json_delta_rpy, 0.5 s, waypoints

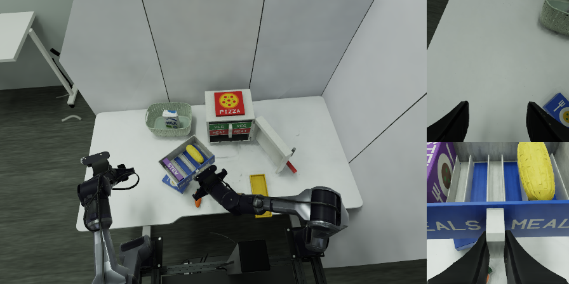R 235 77 164, 66 49 -57, 60 -80 1, 12. L 238 367 251, 56 14 -82, 24 -97 0, 51. Camera -99 32 1038, 48 -1 -88, -7 -100 -2

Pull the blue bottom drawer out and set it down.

{"right": {"position": {"x": 64.5, "y": 164.3, "z": -52.9}, "rotation": {"roll": 0.8, "pitch": -0.7, "yaw": 33.2}, "grip": 0.00}, "left": {"position": {"x": 0.0, "y": -0.1, "z": 0.1}, "grip": 0.50}}
